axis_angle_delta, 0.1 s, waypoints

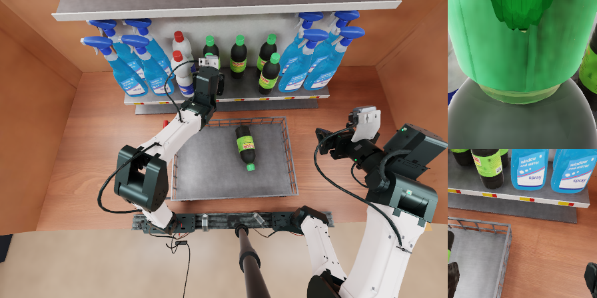R 269 -291 313, 81 12 -58, 15 -99 0, 93. L 540 82 235, 93 1 -38, -3 -100 -9, 64. Camera 64 27 792, 30 1 -95, -2 -100 -1

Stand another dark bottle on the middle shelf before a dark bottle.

right position: 0.0 0.0 0.0; rotation: -0.34 0.76 -0.55 0.4; gripper: 9.3
left position: 1.9 -0.9 0.4; rotation: -0.73 -0.59 0.35 5.3; gripper: 2.3
